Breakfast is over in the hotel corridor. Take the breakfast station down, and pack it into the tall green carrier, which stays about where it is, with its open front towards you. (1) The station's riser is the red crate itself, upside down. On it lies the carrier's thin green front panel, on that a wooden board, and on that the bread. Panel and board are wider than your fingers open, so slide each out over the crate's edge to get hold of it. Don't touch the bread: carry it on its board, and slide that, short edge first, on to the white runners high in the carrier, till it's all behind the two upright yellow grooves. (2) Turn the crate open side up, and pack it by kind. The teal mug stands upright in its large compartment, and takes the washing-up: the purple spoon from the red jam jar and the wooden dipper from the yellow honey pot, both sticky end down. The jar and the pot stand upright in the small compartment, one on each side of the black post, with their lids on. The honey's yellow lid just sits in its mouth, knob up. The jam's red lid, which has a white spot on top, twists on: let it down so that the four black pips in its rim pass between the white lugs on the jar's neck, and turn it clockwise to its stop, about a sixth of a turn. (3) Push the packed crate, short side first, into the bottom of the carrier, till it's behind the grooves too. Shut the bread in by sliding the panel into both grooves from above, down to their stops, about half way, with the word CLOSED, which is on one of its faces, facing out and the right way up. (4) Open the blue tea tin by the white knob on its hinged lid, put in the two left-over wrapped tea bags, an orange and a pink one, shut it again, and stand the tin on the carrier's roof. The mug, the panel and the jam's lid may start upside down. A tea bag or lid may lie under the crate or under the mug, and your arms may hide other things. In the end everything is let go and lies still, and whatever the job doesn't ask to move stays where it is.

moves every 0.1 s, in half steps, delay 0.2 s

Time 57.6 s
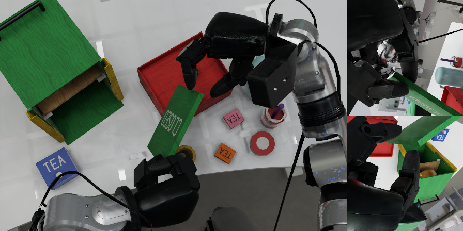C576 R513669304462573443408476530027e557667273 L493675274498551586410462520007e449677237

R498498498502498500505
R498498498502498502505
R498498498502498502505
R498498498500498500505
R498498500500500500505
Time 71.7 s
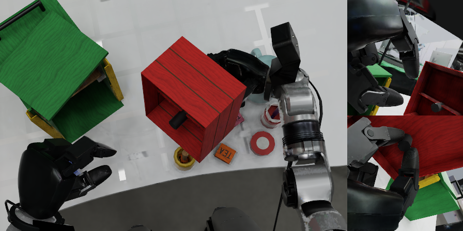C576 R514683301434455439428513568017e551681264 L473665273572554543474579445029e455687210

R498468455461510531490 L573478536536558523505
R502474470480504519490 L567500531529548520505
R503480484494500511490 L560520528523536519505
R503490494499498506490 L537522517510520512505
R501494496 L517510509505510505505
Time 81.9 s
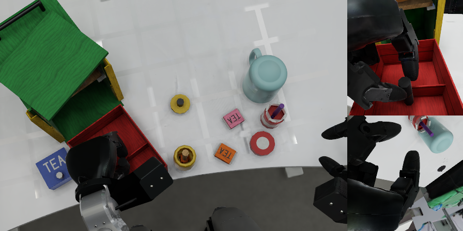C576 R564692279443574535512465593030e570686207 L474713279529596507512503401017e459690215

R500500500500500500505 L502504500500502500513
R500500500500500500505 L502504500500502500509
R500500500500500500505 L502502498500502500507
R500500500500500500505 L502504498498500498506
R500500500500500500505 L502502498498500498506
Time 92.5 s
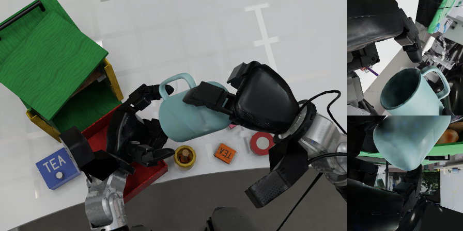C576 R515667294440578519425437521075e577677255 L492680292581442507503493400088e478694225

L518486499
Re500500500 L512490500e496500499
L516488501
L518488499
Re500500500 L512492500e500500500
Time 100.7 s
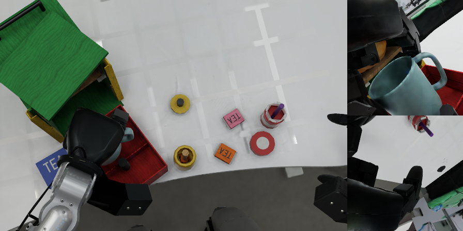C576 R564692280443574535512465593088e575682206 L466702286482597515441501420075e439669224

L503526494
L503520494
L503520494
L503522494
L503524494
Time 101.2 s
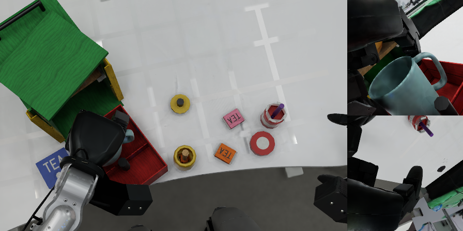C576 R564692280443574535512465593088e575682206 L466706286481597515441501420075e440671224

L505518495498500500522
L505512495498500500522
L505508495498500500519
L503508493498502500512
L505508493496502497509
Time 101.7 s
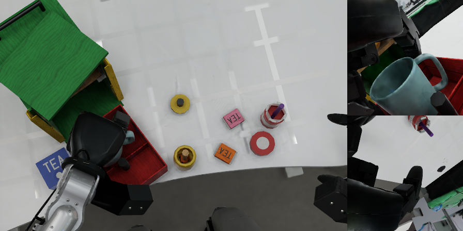C576 R564692280443574535512465593088e575682206 L466708286481597515441501419082e441672224

L505506495498502498507
L503504496498502500506
L502502498498500500505
L500502498498500500505
hold
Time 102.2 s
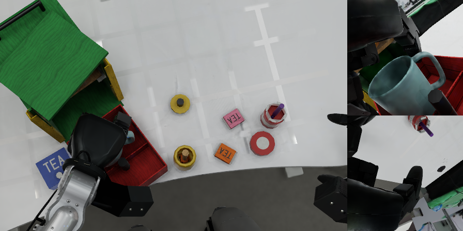C576 R564692280443574535512465593088e575682206 L466709285481597515440501420087e441672224

hold
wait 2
R494510521494494501500 L505478497
R488522542487490504500 L509456494
R487532557478484506478 L512436490506490489500
R491538557474484509478 L511432486508482477500
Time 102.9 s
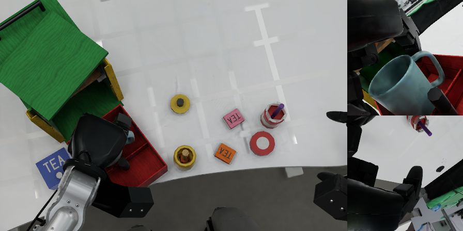C576 R563692282442574534510466593088e576683209 L466708285480597513440499420088e440671223

R492536553472482509462 L499442475513468462500
R490534551471482511471 L488450469517458452500
R485540556467478512468 L478460465520450447500
R479546565463472513479 L471462468522450447500
R474550550467474512488 L464466465522450447500
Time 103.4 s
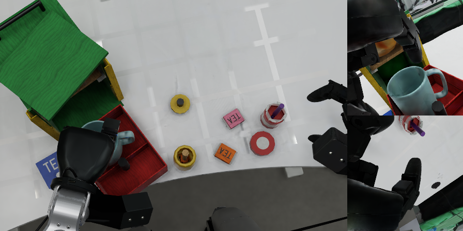C576 R561698295435575513499482598052e580684227 L466698278499599516459515410088e439670214

R470552529472480509500 L462470464524450448500
R480536508483490505500 L460472462524450448500
R487514504493494503500 L459472460524450450500
R495498503 L456472453522452451500
R497492506 L455474449522454451500
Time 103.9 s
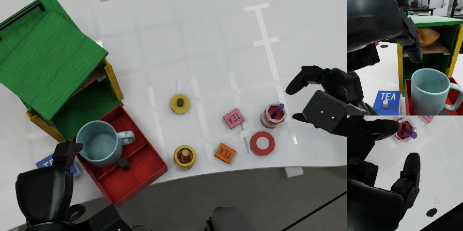C576 R556707303431571489485501599037e579683242 L458694269528590534508534406088e445671195

R499492506 L460474452520462459500
R497492506 L465474457517470467500
R499492504 L479482474510484481500
R499494504 L490492488504494491500
R500496502 L501500496
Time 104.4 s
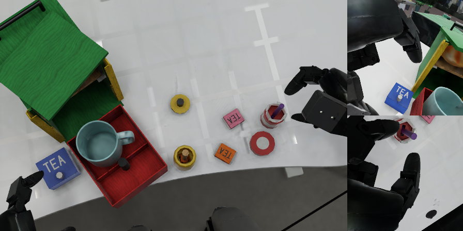C576 R556707303431571488484501599037e579683242 L449690259539573556546537419088e456672182

L503504494
L503504494
L503504494
L505504497
L502502498
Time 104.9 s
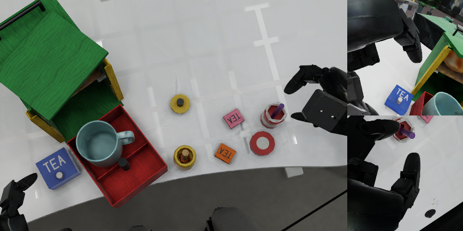C576 R556706304430571489484500599037e579683242 L448689258540571558548537421088e457672181

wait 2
R494508499500504500500
R488514498
R484520497500506500500
R484522497
R488518498498504498500
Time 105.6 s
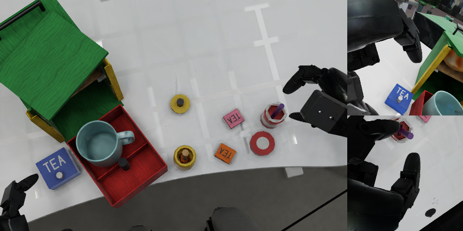C576 R555707304429570490486499599037e579684242 L448689258541571557548537420088e457671181

R488516498
R488516498
R484518497
R489516496
R493512497498500498465
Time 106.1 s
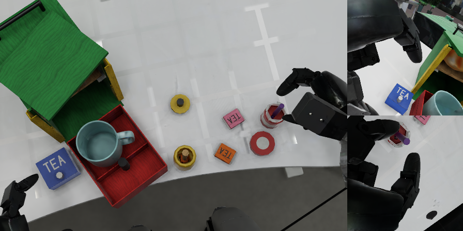C576 R552710303429570492488500599037e577685241 L448689258541571557548536420088e457671181

R496508497498500498465
R498508498498500498475
R496506497498500498493
R496506497498500498495
R498506498498500500495
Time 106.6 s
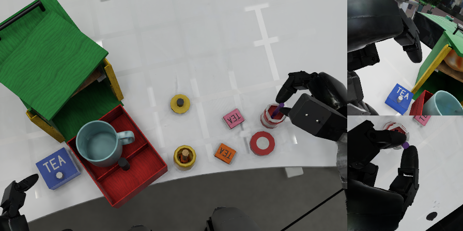C576 R551711303429570492488500599008e577686241 L448689258541571557548536420088e457671181

R498506498498500500495
R500506498
R500504498
R500504498
R500504498
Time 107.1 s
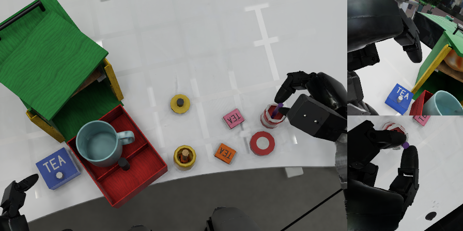C576 R551711303430571492488499599008e576686241 L448689258541571557548536420088e457671181

R500504498
R502504498
R502504498
R500504498
R500504498
R502504498
R502504498
R502504498
R502504498
R503492494
R505480493
R505466493
R504452501
R501440506508498501495
R501440506508498501495
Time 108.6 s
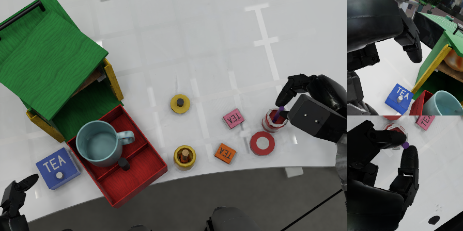C576 R551709301430571489488504599008e577685241 L448689258541571557548536420088e457671181

R499438508508498501495
R499436508507500503495
R499436508509500504495
R499438506510498502495
R485440505508492501495
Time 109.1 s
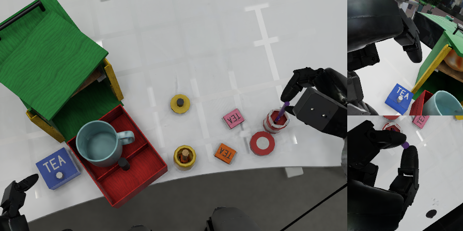C576 R552701301431571489489504599008e579683243 L448689258541571557548536420088e457671181

R473440505506486503495
R431456499503476505495
R396472490500468502495
R371480484500468502495
R367482481498470502495
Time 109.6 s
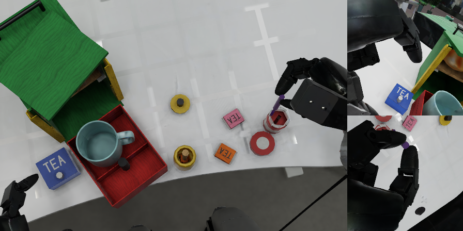C576 R545692302430570483480504598008e578681248 L448689258541571557548536420088e457671181

R372478480500476500495
R374474480502478500495
R374470476504480501495
R376466476504482501495
R380464477506484501495
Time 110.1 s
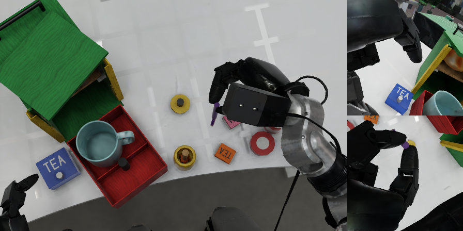C576 R517688298434567466460507592008e566680260 L448689258541571557548536420088e457671181

R380462479506486501495
R382460479506486501495
R382458479508486500495
R382462478508486501495
R380464477508486501495
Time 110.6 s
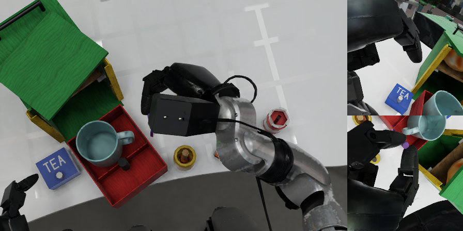C576 R490680292438566458448505586008e546676268 L448689258541571557548536420088e457671181

R399498483508488501495
R421530489510486502495
R456560498507490503495
R478572500507492503495
R488576500507494505495
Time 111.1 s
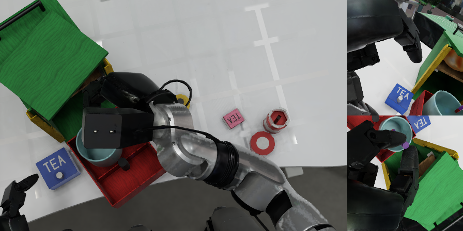C576 R469682288441567454442504581008e530672266 L448689258541571557548536420088e457671181

R488572498509494506495
R484560497509494506495
R484550497509494506495
R484532497507494507495
R487518495507494507495
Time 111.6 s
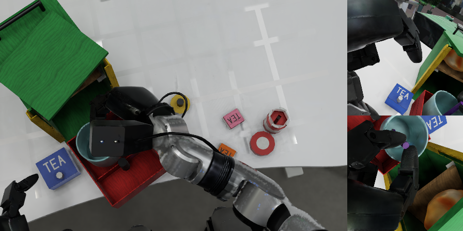C576 R469701289442568455442505581008e531680261 L448689258541571557548536420088e457671181

R487502495505494507522
R491500494502498502522
R493500495500498502516
R495500493498498500512
R495500493498498500510
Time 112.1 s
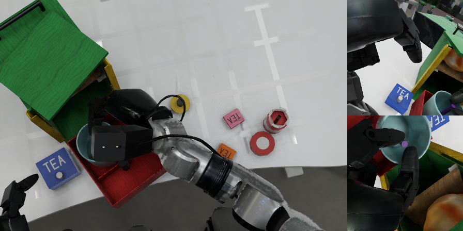C576 R468705289441568457440499580014e531681260 L448689258541571557548536420088e457671181

R497500493498498500509
R495500493498498502507
R496500491498498502507
R495500493498498500507
R496500491498498500507
R496500491498498500507
R496500491498498502507
R496500491498496502507
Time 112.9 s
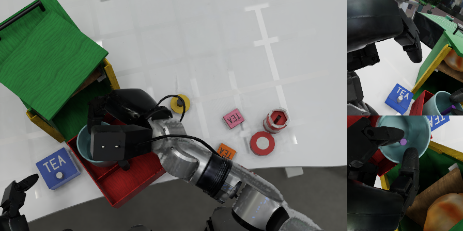C576 R467705289441568457441500581017e531680260 L448689258541571557548536420088e457671181

R496500491498496502507
R496500491498496502507
R497500493498498500507
R497500493498498500507
R497500495500498500507
R497500495500498500507
R497500495498498500507
R499498496498498502507
R499500496498498502507
R497500495500498502507
R499500496500500500507
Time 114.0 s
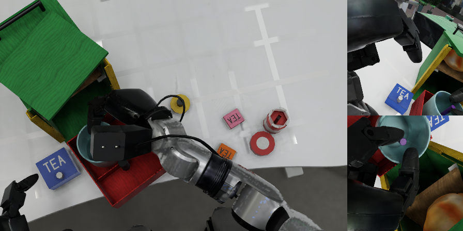C576 R467705289441568457441499580017e531680260 L448689258541571557548536420088e457671181

R498500498498500500507
R498500498498500500507
R498500498498498500507
R498500498500498500507
R511486506500498500507
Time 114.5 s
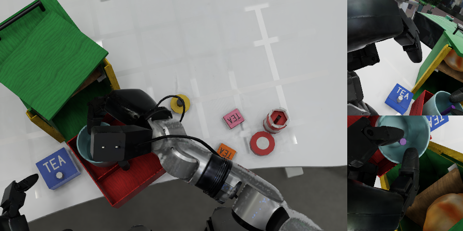C576 R467705289441568457441499580018e531681260 L448689258541571557548536420088e457671181

R525470517500500500507
R543450518500488500510
R553432522506478503509
R574446506509470504513
R589466491511468504512
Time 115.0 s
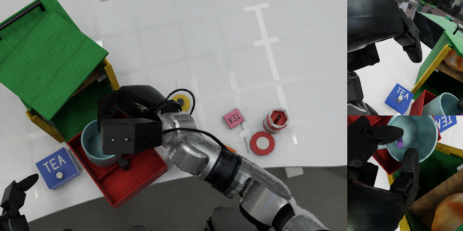C576 R474703291445569452438505578021e536681261 L448689258541571557548536420088e457671181

R599484484513476507512
R600488487513484507510
R600492490513492509508
R598496496513498509507
R570502495512500510506
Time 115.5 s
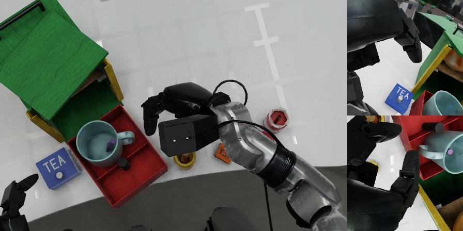C576 R497704289456570445427507568028e555684261 L448689258541571557548536420088e457671181

R542504494512502510506
R514494501512502510505
R504484509511502508505
R499478516511502506505
R499480514509502506505
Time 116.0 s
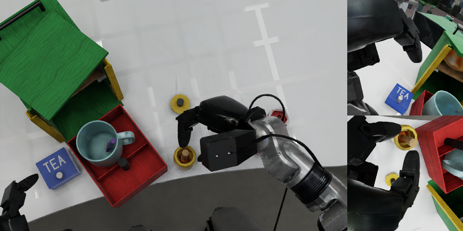C576 R510709284454570445427505568030e567686253 L448689258541571557548536420088e457671181

R499482514509502506505
R499482514509502506505
R500486512507502503505
R499488508504500503505
R499492504502500500505
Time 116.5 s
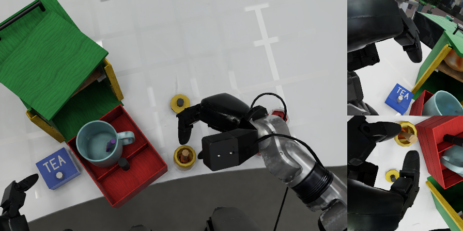C576 R510708286453571447427502568030e567686253 L448689258541571557548536420088e457671181

R500496502500500500505
R500500500500500500505
R500502500500500500505
R500502500500500500505
R495510495500502500505
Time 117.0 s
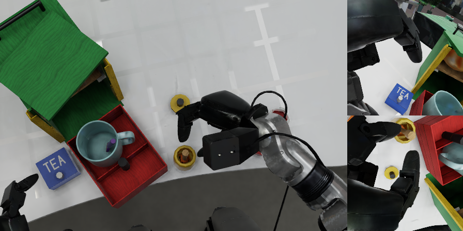C576 R510707286452571448427500568030e567686253 L448689258541571557548536420088e457671181

R491516492500502500505
R490520488500502500505
R492522488500502500505
R494518491500502500505
R492516490500500498505
R492516488500498498505
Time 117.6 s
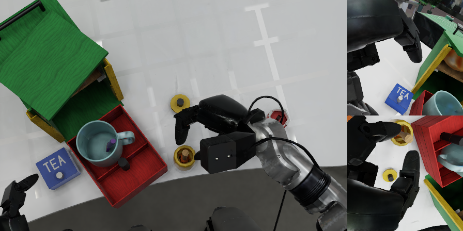C576 R509709285450570449428499570030e566687252 L448689258541571557548536420088e457671181

R490520486500498498505
R494516489500500498505
R496510491500498498468
R497506493500498498468
R497506495500498498478
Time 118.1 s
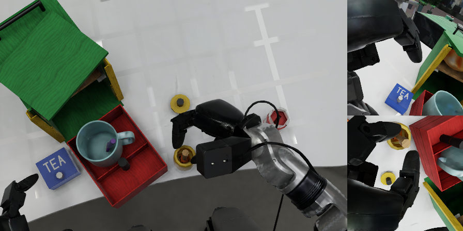C576 R507711284450570449428499570027e565688251 L448689258541571557548536420088e457671181

R499506496500500498492
R499506496500500498492
R499504496500500498492
R499504496
R500504498
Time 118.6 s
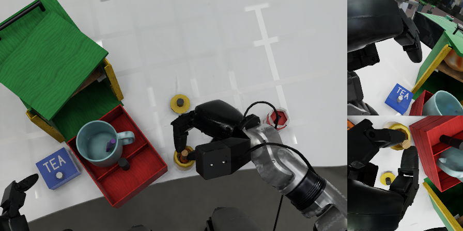C576 R507711284450571450428499569011e565688251 L448689258541571557548536420088e457671181

R500504498
R502504498
R502504498
R502504498
R502504498
R502504498
R502504498
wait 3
R502504498
R504492501
R507480503
R506466501
R503452505
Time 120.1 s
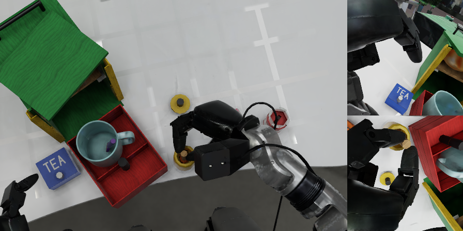C576 R507711283451571449428500570011e565688251 L448689258541571557548536420088e457671181

R497442506503498505492
R497440507505498505492
R497442507505500505493
R499442506503500505493
R499442506
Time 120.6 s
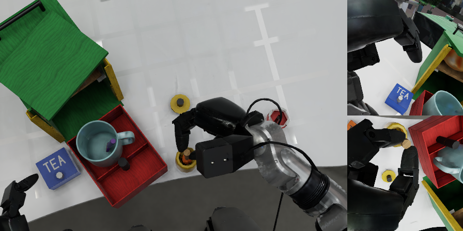C576 R508704283452571448428502569011e566686253 L448689258541571557548536420088e457671181

R499442504
R495438503
R495432505503502505493
R486430512503502505493
R481430515503502505493
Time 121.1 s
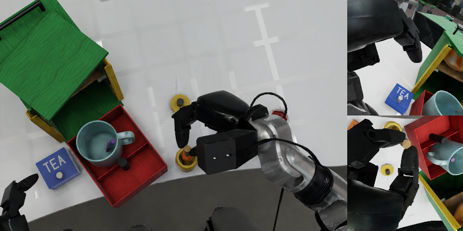C576 R507694283452571448428502570011e565684257 L448689258541571557548536420088e457671181

R465440522503502505493
R455448522503500507493
R446464524
R444474526501502504493
R438478525502506502493
